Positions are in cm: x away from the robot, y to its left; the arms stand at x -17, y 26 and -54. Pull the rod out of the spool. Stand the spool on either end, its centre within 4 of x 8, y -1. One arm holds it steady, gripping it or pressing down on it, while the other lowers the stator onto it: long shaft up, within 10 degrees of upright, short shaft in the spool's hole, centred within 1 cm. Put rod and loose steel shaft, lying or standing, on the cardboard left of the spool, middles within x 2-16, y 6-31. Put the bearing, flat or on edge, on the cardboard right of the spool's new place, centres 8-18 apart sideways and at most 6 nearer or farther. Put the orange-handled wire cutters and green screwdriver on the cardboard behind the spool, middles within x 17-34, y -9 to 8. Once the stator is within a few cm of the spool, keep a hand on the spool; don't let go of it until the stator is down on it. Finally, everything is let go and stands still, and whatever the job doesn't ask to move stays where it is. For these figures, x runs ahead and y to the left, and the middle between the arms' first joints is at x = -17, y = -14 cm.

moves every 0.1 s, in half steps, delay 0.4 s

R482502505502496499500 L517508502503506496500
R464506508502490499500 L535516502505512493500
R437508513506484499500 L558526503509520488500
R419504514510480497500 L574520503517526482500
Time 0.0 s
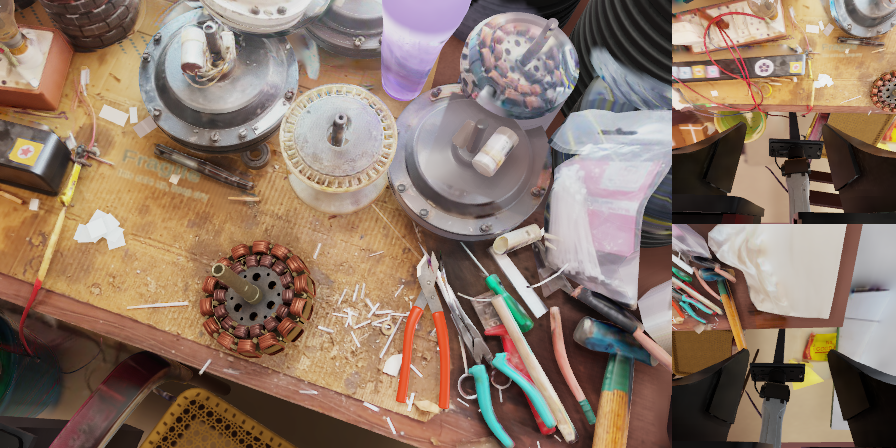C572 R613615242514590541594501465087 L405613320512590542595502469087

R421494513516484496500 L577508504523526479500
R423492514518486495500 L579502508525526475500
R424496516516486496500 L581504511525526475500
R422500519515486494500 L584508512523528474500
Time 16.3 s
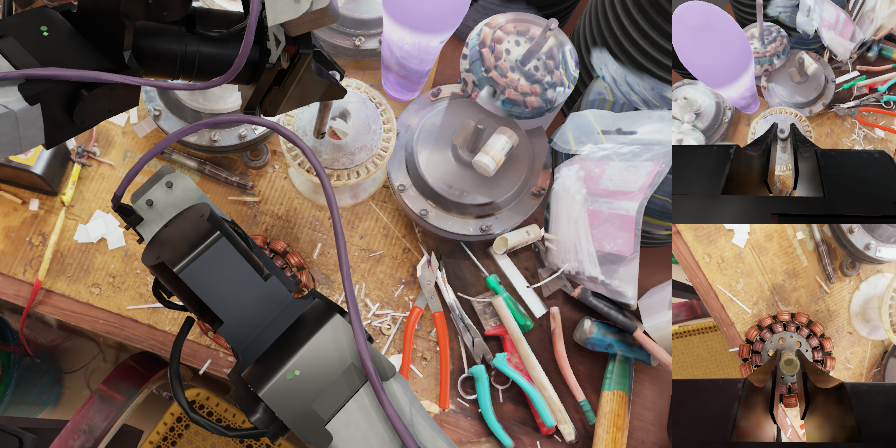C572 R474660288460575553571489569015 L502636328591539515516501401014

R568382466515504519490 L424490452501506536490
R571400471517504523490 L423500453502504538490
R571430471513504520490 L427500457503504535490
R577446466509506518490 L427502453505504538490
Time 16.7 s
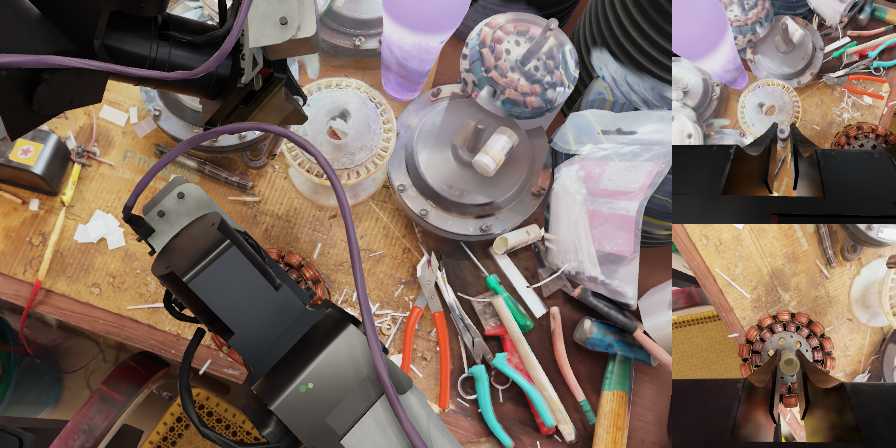C572 R478659284462577551571489570015 L493636321584554509510501400014

R573448467511504521490 L429504452506506540490
R559446471513502525490 L433502456506506536490
R559438466515502528490 L429508456505506538490
R558430469519504531490 L425516458506504540490
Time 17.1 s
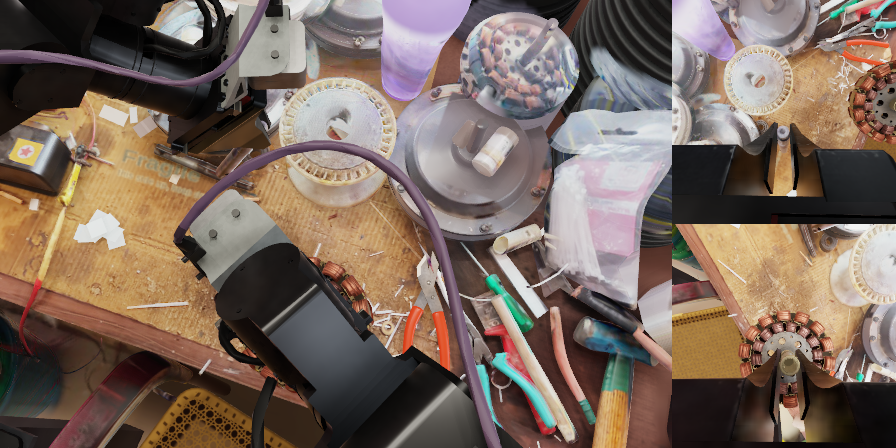C572 R488647278459573555573489568015 L485640316574567505506501400014

R548434472519502531490 L431516460505504538490
R552438470518502529490 L427524457505504543490
R555444471518502529490 L421536454504504546490
R547454473515500528490 L422538456501502545490
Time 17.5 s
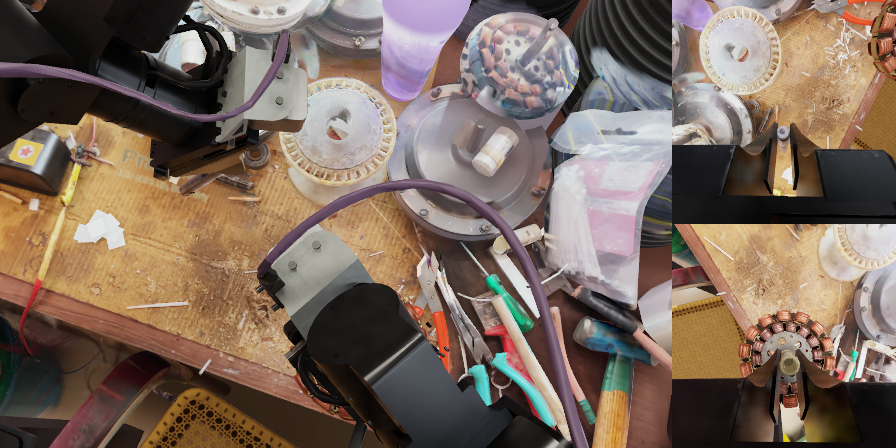C572 R502645272460571558576490565015 L478646311560580503502503400014

R540458476513500525490 L413548452501502552490
R529460482513498525490 L405552451503504555490
R510468490512496523490 L416544459501502547490
R496474493511496521490 L410550455501504552490
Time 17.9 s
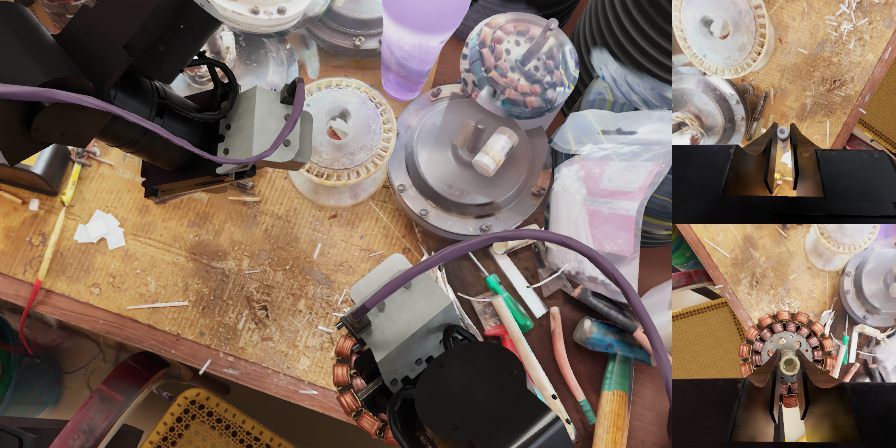C572 R512640267458566562578492562015 L474650308550586504498506400014

R487476500510494519490 L407552457501502556490
R483478502509494518490 L416546461500502550490
R483478502509494518490 L410552460500502555490
R484478504511494517490 L403562459498502560490
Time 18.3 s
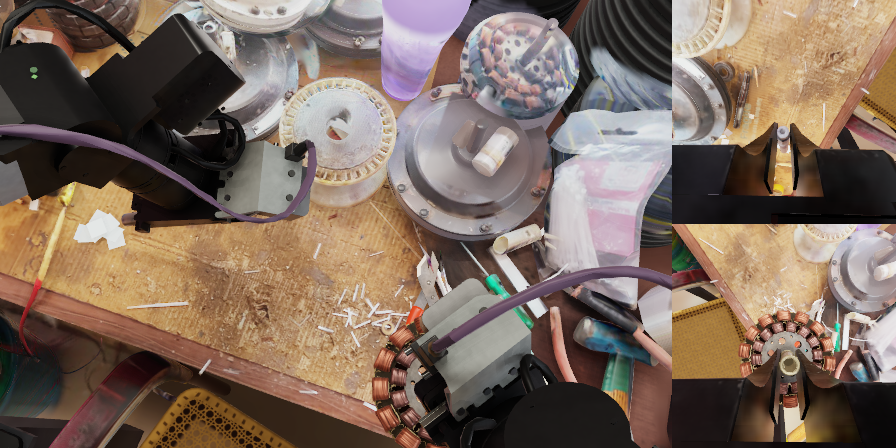C572 R520636263458563565581494559015 L467658303533594504494507400014

R484476504511496517490 L409554462498500556490
R487474509512498514490 L411562461497500554490
R487472514511498512490 L413564465498498551490
R488474516510500510490 L421550472499498544490
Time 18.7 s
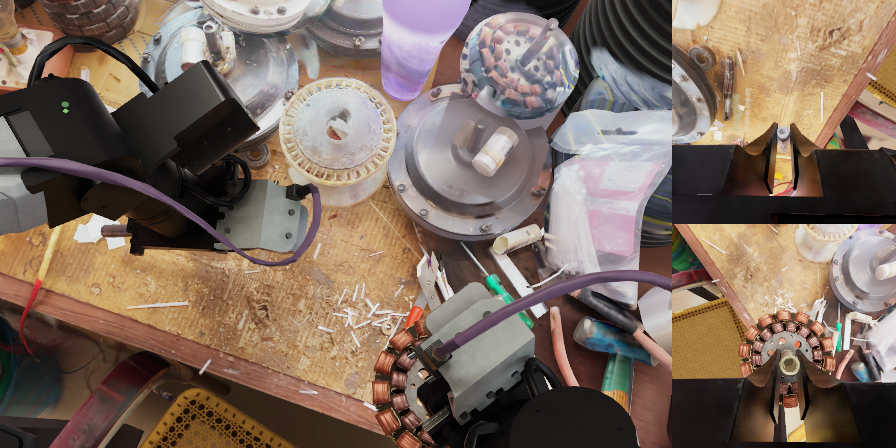C572 R520637262456563564580495559015 L462665299519598506490508401014

R490480515508500507490 L437552479500496534490
R491484512507500505490 L449552489502496524490
R492486511507500505490 L454550491502496521490
R492486511507500505490 L456548490501496522490
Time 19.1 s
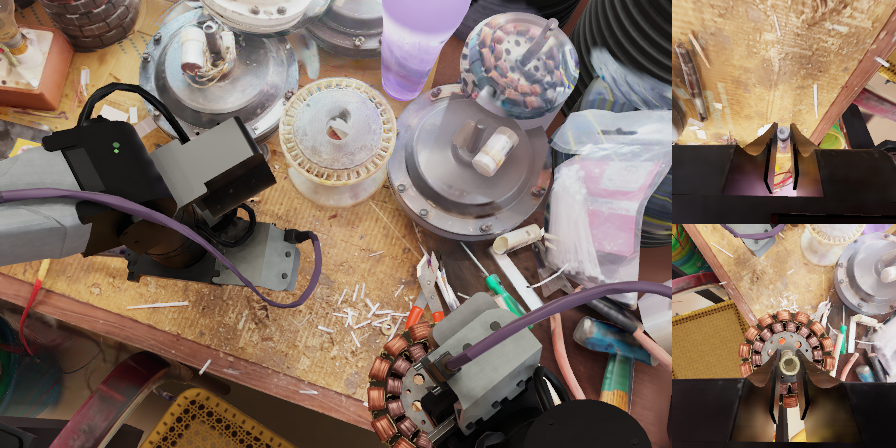C572 R520636261453560564580497561015 L456675295502600505486505401014

R492486511507500505490 L459530490501496520490
R492486511507500505490 L459520488499496519490
R492486511507500505490 L458512486499496519490
R492486511507500505490 L460510485497496520490
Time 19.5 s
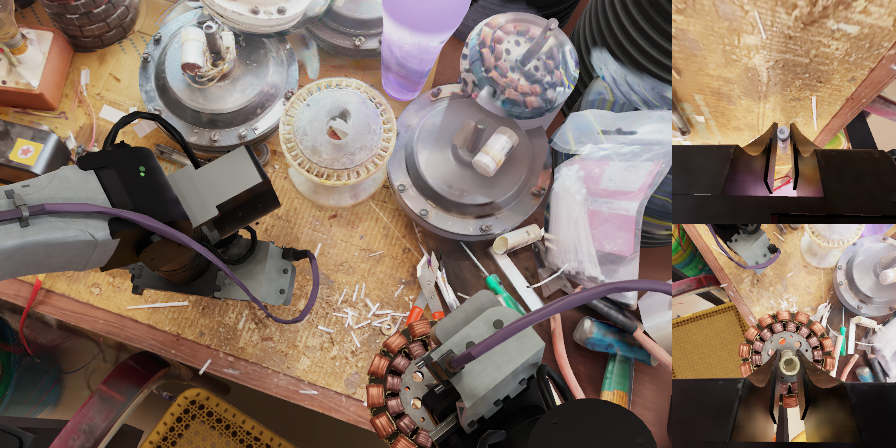C572 R519636262452560565580498560015 L454683294498600505486505401014

R492486511507500505490 L457510484497496520515
R492486511507500505490 L459510483497498520515
R492484511507500505490 L462506484498498517514
R492486511507500505490 L469500489498498513500
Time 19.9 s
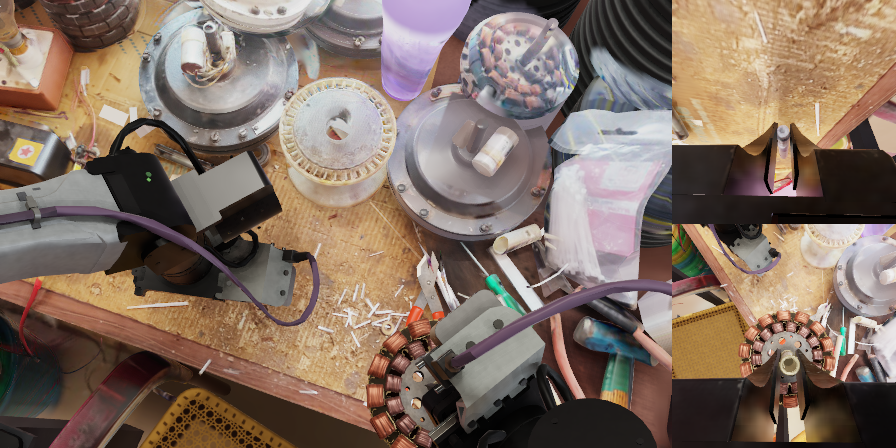C572 R519636262452560565580498560015 L453685294497600506486506401013

R492486511507500505490 L477496492497498511500
R492486511507500505490 L481494494498500508500
R492486511507500505490 L486494494498500505500
R492484511507500505490 L492480498
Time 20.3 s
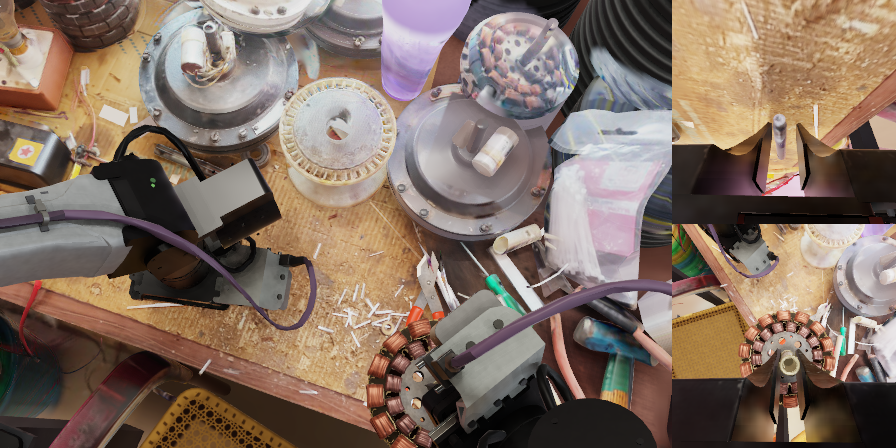C572 R519636262452560565580498560015 L451687294494600506487505401027

R492484511507500505490 L496464497
R492484511507500505490 L505440504504502498500
R492484511507500505490 L517414516508506494500
R492484511507500505490 L538404536520514482500
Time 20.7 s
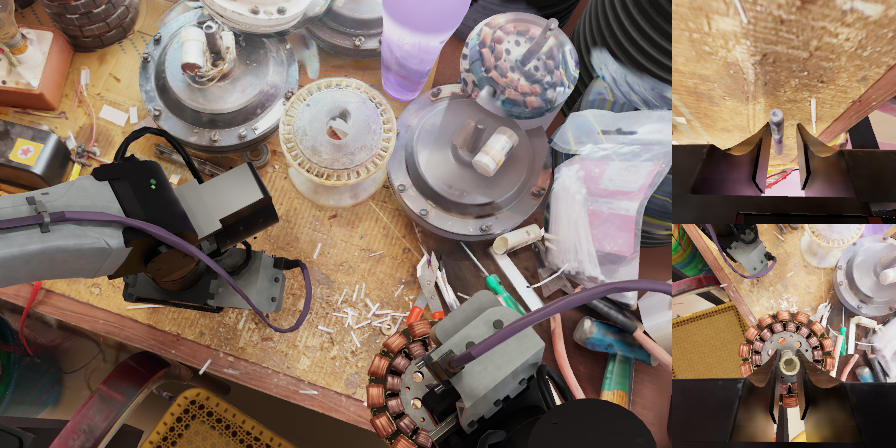C572 R519636262453560565580498560015 L449686293490599506487504401028

R492484511507500505490 L551404552530522475500
R492484511507500505490 L555416561536528474500
R492484511507500505490 L561426567539532475500
R492484511507500505490 L570432576541534471500
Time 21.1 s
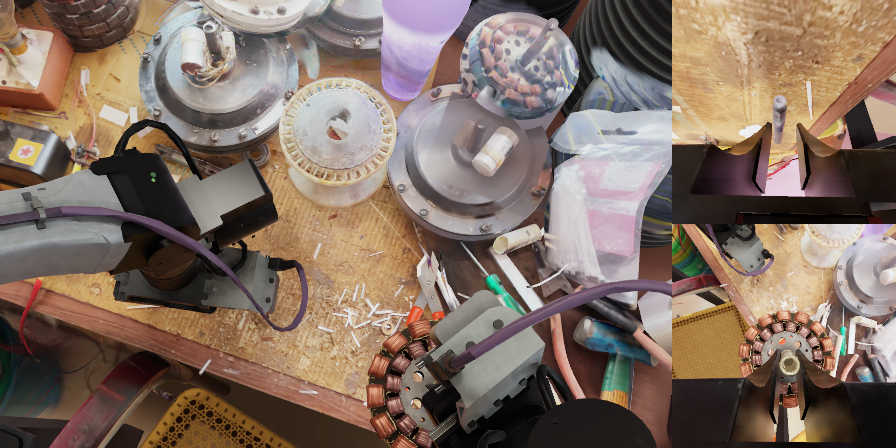C572 R520636262453560565580498560015 L448682293486599505487503401028

R492484511507500505490 L580430582546536466500
R492484511507500505490 L585438591546534464500
R492484511507500505490 L582446590545530465500
R492484511507500505490 L573458581538526468500
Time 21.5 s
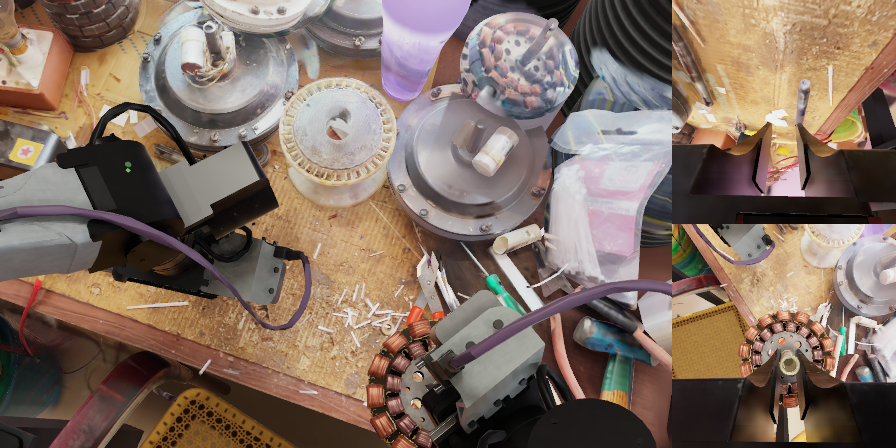C572 R520636262453560565580498560015 L451674298491598516479514403028

R492484511507500505490 L560474565529518473500
R492484511507500505490 L545486553523512479500
R492484511507500505490 L536494546517508482500
R492484511507500505490 L533498541515506485500
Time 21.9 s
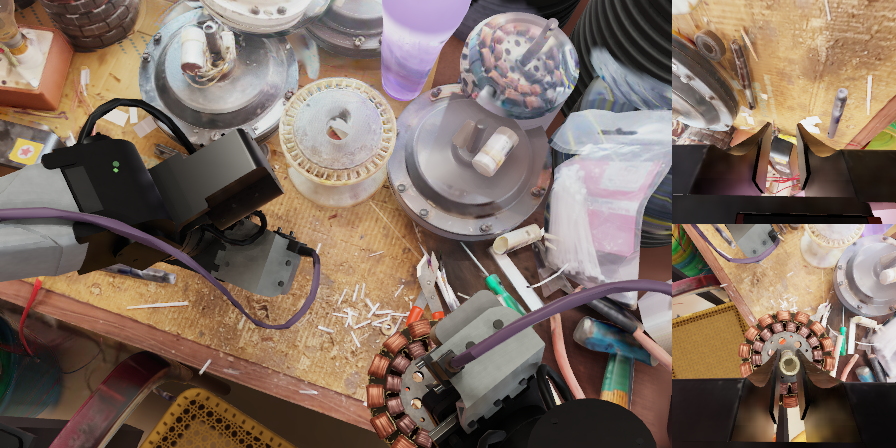C572 R520636262453560565580498560015 L459671307504595532466531411028

R492484511507500505490 L532500538513506486500
R492484511507500505490 L529504537511504487500
R492484511507500505490 L525508534509504488500
R492484511507500505490 L525508534509504488500
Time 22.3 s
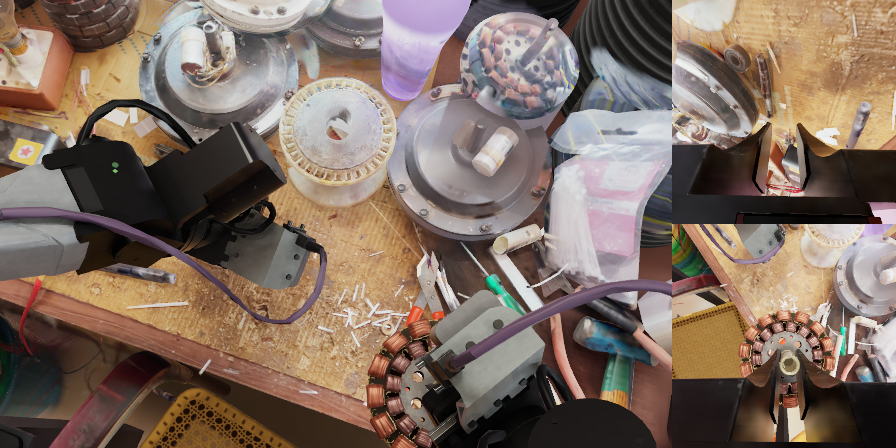C572 R520636262453560565580498560015 L462671311510592537463538415028

R492484511507500505490 L526504531509504488500
R492486511507500505490 L527500529509504488500
R492484511507500505490 L525496525509504488500
R492484511507500505490 L524494523508504489500
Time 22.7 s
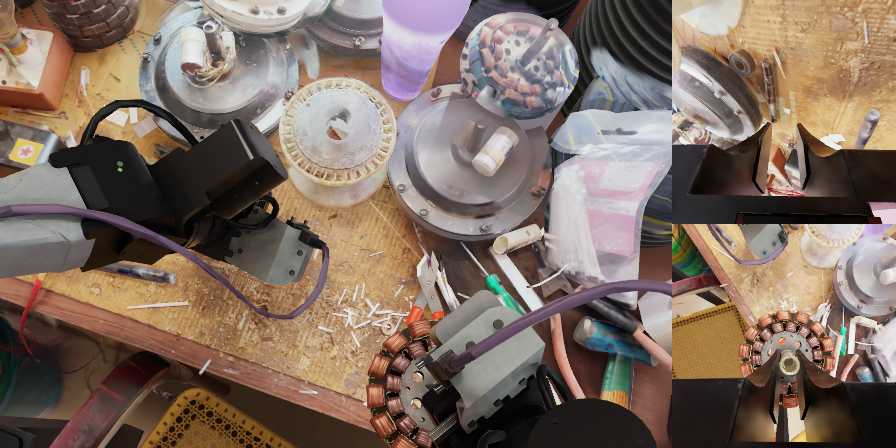C572 R520636262453560565580498560015 L463673313511592538463540416028

R492484511507500505490 L522494524509504491500
R492484511507500505490 L522492524509504491500
R492484511507500505490 L520492521507502492500
R492486511507500505490 L517492516507502492500
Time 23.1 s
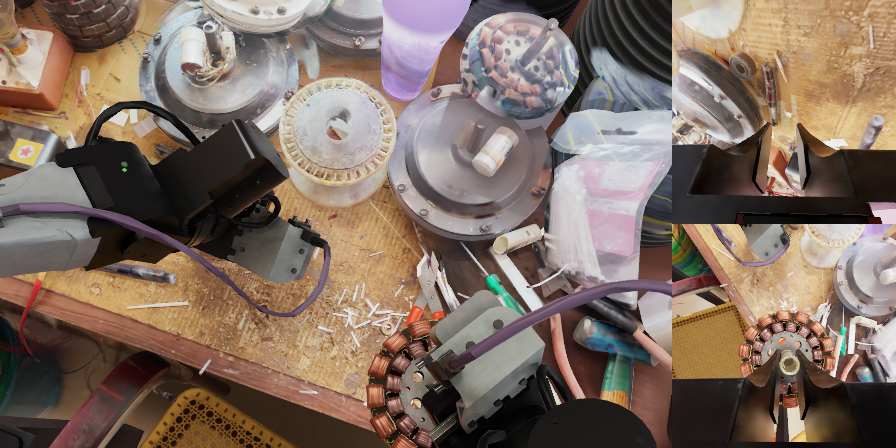C572 R520636262453560565580498560015 L463674314512591539464540416028

R492486511507500505490 L513494511503502494500
R492484511507500505490 L510494506
R492486511507500505490 L504496503
R492486511507500505490
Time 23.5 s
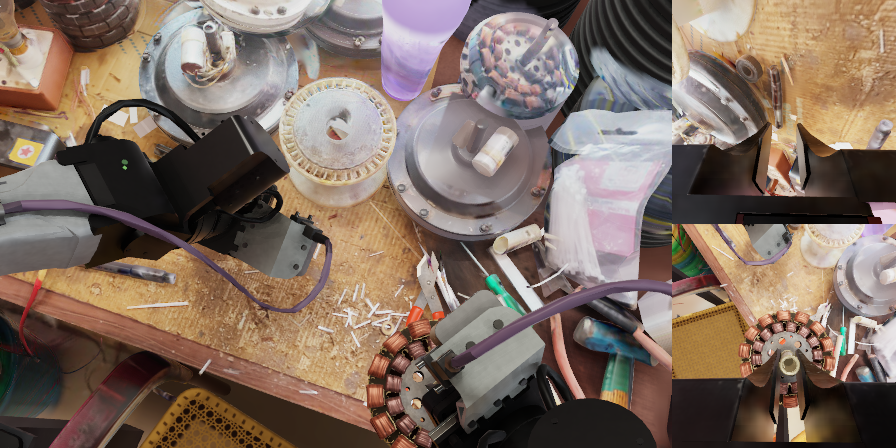C572 R520636262453560565580498560015 L465674316514590541463543417028

R492484511507500505490
R492486511507500505490
R492486511507500505490
R492484511507500505490
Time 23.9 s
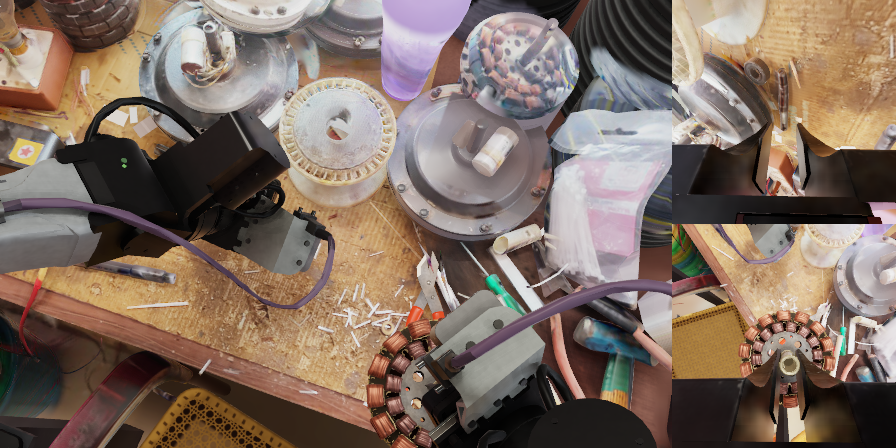C572 R520636262453560565580498560015 L466674317516589542464545418028

R492486511507500505490
R491484509507500505490
R491484509507500505490 L503508505504496498500
R492486511507500505490 L503518510507494496500
R492484511507500505490 L505526513509494495500
R491484509507500505490 L501534515509492495500
R491486509507500505490 L496536514506492499500
R492484511507500505490 L494534514505492502500
R492486511507500505490 L494530514505492502500
R491484509507500505490 L493530513504494503500
R492486511507500505490 L493530513503494501500
